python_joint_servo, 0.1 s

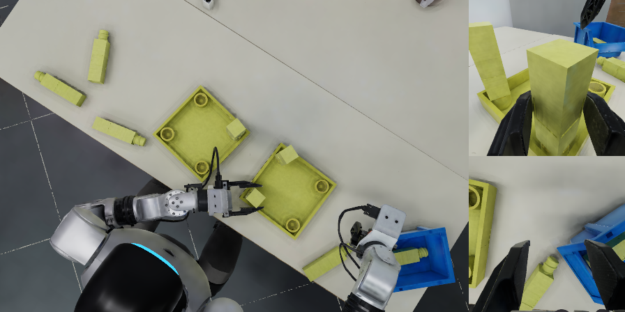R joints -61 -86 49 13 79 72 13, 293 -324 108, 32 0 -95, 17 -98 5, 50. L joints -2 14 -45 -19 -4 11 -5, 222 -89 81, 60 -80 -10, -80 -60 0, 42. Camera 228 -22 1043, 4 3 -100, 55 -83 0
right.servo_j([-1.064, -1.498, 0.849, 0.220, 1.373, 1.254, 0.219])
right.gripper.move(0.050)
left.servo_j([-0.037, 0.252, -0.779, -0.331, -0.073, 0.190, -0.084])
left.gripper.move(0.042)

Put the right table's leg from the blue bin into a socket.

right.servo_j([-0.919, -1.570, 0.771, 0.264, 1.621, 1.157, 0.004])
left.gripper.move(0.000)
